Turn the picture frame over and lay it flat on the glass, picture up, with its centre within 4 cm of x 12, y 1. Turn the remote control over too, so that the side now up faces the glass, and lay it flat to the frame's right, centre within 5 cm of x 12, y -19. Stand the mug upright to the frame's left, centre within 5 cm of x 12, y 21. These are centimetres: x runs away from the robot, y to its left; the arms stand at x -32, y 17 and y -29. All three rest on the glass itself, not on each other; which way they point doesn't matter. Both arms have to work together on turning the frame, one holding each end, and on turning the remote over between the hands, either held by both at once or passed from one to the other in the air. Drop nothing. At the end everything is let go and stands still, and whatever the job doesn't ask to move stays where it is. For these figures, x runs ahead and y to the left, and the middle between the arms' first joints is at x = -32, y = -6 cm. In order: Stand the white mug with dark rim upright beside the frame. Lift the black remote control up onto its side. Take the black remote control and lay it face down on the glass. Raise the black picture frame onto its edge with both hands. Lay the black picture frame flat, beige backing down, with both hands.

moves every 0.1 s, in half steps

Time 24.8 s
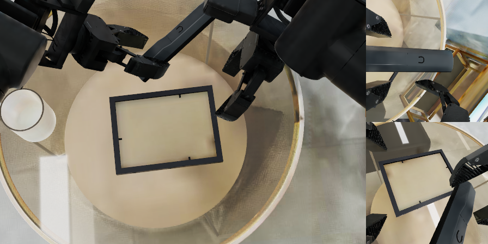C575 R514709315456585471518540590072e584633269 L488701333570570512549463421042e423626251

R490478512482524523500 L509480481486482475490
R490478512482524523500 L507482481486482477490
R492478513482522523500 L509484481488484477490
R492478511482522523500 L509484481488484476490
R492480513482524523500 L507486481486482475490
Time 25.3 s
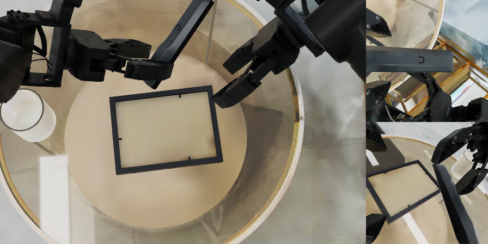C575 R511703317432567470525560576072e584635267 L491695329583553517550442436042e420631244

R490480510480524523500 L507488483486482477490
R490478510480524523500 L509488483486484477490
R492478513482524523500 L509488483488484476490
R492480513482524523500 L507490483488484476490
R492480511480524523500 L507492483486484475490
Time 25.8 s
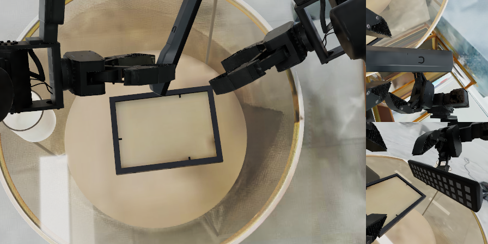C575 R508698319416548475525575561072e583637265 L493692325589538523545427449042e420635237

R492480511480524523500 L507492485486482475490
R494480513482524523500 L509492483486482475490
R494480511482524523500 L511492482486484475490
R494480511480524523500e502508488 L511492484486484475490
R492480511480524523500e502508488 L509492483486484475490
